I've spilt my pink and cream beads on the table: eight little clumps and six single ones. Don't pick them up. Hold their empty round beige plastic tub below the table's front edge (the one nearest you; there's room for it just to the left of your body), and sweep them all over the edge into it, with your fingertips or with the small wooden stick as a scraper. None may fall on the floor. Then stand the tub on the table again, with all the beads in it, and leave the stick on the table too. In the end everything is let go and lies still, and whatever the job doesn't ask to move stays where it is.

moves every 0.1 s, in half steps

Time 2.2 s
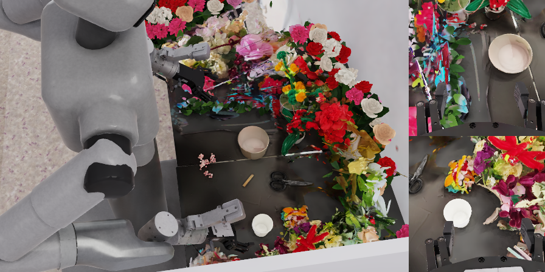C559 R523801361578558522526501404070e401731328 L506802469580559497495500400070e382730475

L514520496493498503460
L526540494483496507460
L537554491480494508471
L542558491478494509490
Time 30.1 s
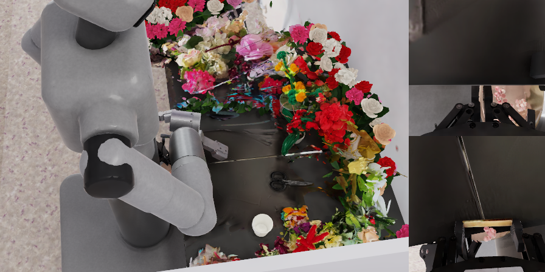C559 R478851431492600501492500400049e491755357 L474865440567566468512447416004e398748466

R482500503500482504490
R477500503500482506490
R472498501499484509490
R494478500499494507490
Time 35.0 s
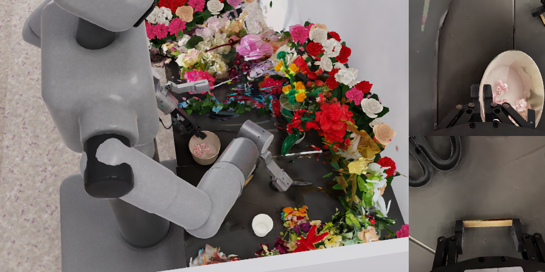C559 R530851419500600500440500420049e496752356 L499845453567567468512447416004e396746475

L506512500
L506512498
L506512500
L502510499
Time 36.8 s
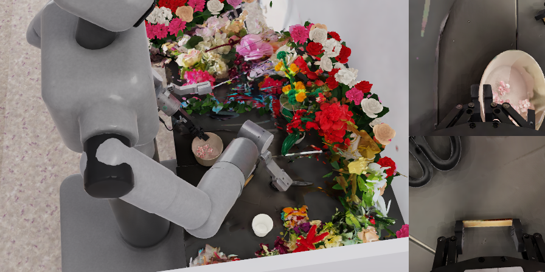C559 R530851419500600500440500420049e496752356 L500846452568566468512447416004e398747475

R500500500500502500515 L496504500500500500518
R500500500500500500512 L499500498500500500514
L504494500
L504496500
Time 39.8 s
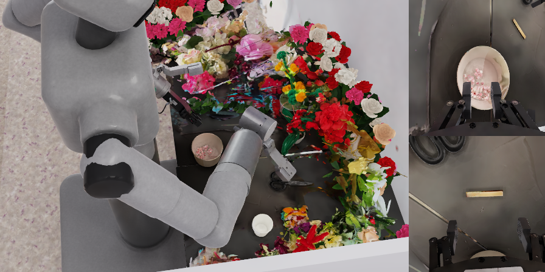C559 R530835419500600500439500420063e500749349 L494827455568566468512447416020e386734478

hold
hold
hold
hold
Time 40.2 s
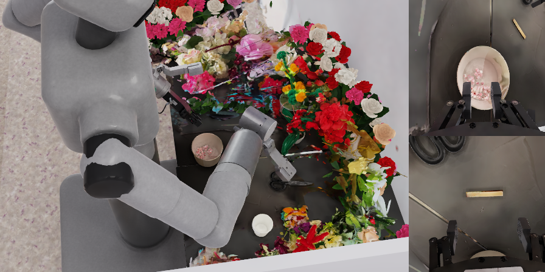C559 R530835419500600500439500420063e500749349 L494827455568566468512447416020e386734478

done
